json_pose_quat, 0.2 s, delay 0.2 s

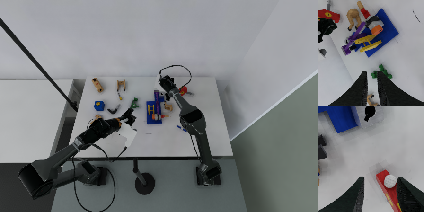R 497 -133 90, 33 -23 -91, 90 -21 38, 41. L 242 89 217, 56 -41 -72, -57 44 -69, 16. Camera -120 -36 980, 50 -1 -87, 0 -100 1
{"right": {"position": [0.497, -0.133, 0.090], "rotation": [0.197, 0.774, 0.599, 0.062], "gripper": 0.041}, "left": {"position": [0.242, 0.089, 0.217], "rotation": [0.173, -0.409, 0.832, -0.333], "gripper": 0.016}}

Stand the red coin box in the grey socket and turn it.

{"right": {"position": [0.505, -0.146, 0.106], "rotation": [0.232, 0.763, 0.599, 0.067]}, "left": {"position": [0.243, 0.085, 0.220], "rotation": [0.146, -0.448, 0.792, -0.389], "gripper": 0.015}}
